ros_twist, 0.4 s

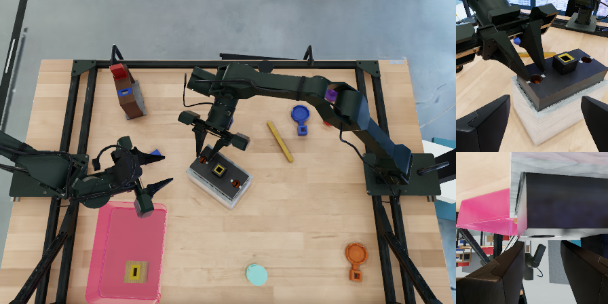R 24 57 132, -77 39 -50, -44 -90 -1, 27. L -26 149 180, 35 -84 -41, -92 -38 0, 55. Camera -226 -8 932, 31 0 -95, 0 -100 -1

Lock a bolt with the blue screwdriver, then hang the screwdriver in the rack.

right_twist: {linear: {x: 0.030, y: -0.014, z: 0.021}, angular: {x: 0.00, y: 0.00, z: 0.00}}
right_gripper: {position: 0.031}
left_twist: {linear: {x: 0.000, y: 0.000, z: 0.000}, angular: {x: 0.00, y: 0.00, z: 0.00}}
left_gripper: {position: 0.055}
